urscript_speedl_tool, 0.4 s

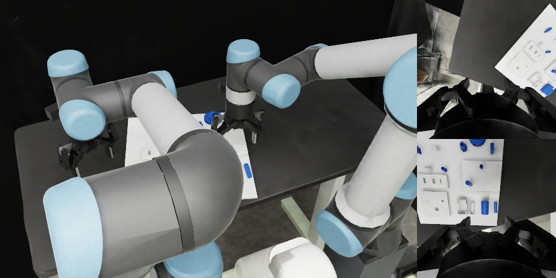R 80 832 883, 0 100 -1, 99 0 11, 85. L -280 766 732, 0 100 0, 72 0 69, 85. Camera 974, 0 68 73, 100 0 0

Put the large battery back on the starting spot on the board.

speedl(in_tool([-0.002, 0.017, -0.086, 0.00, 0.00, 0.00]), a=5) # right
rq_move(0) # right
speedl(in_tool([0.000, 0.000, 0.000, 0.00, 0.00, 0.00]), a=5) # left
rq_move(0) # left
